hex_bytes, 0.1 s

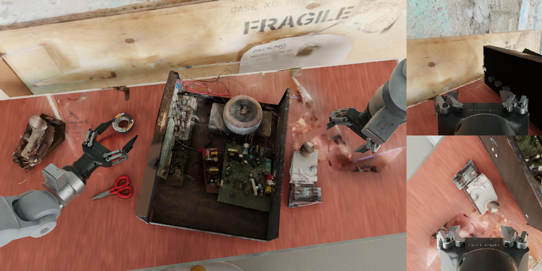R 353 742 290, -5 100 6, -75 -8 66, 81. L -205 817 349, 55 24 80, 83 0 -56, 82. Camera 914, 1 93 37, 100 -1 0

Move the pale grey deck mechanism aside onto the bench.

8EA82C80681881F683309800800800800800800300
